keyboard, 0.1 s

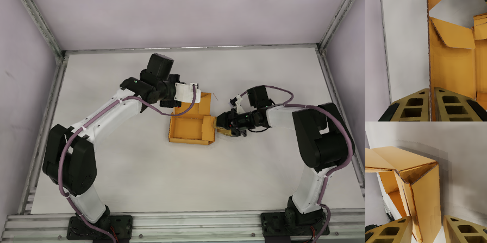R 103 899 470, -82 57 7, 56 82 -5, 28. L -17 761 535, 50 72 47, -7 58 -81, 1. Camera 943, -2 87 48, 100 3 0

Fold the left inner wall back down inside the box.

R> f1 x1 L> x1
